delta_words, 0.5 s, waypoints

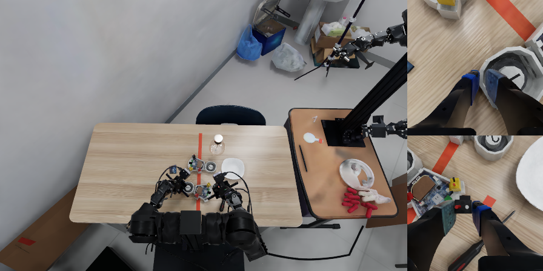R 71 1195 388, -32 77 56, 88 1 48, 15. L -96 1266 421, 38 84 38, 71 0 -71, 7. Camera 1291, 0 87 49, 100 -1 0

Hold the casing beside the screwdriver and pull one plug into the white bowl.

R right 117 down 15 away 112 tipright 1 close 15 L left 1 down 2 near 2 tipaway 0 close 7
